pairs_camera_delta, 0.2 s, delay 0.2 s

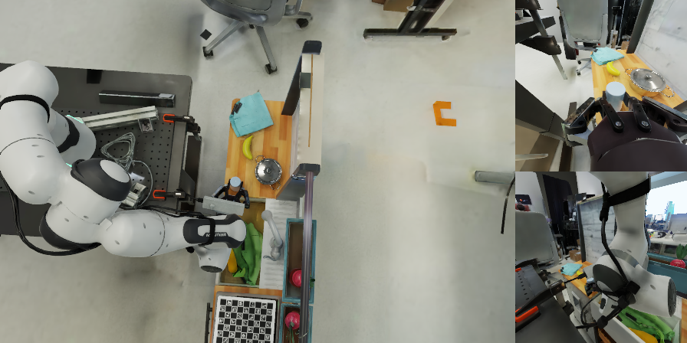R -81 44 1300, 17 -74 65, 98 19 -5, 42. Camera 1318, 0 -22 -98

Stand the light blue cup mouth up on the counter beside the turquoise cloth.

position x=-2 y=-13 z=-11 rotation rx=-22.4 ry=-4.7 rz=+1.2 grip=-41
